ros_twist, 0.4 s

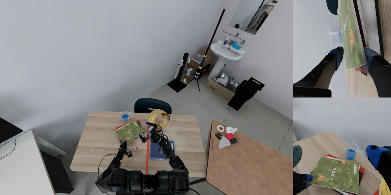R 352 42 334, 63 78 -5, 78 -63 2, 93. L 321 193 78, 92 -26 -28, -27 8 -96, 26. Camera -71 34 1253, 62 -2 -79, 1 -100 3

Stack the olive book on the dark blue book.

right_twist: {linear: {x: 0.000, y: 0.000, z: 0.000}, angular: {x: 0.00, y: 0.00, z: 0.00}}
right_gripper: {position: 0.093}
left_twist: {linear: {x: -0.009, y: 0.004, z: 0.064}, angular: {x: -0.05, y: -0.19, z: 0.01}}
left_gripper: {position: 0.000}
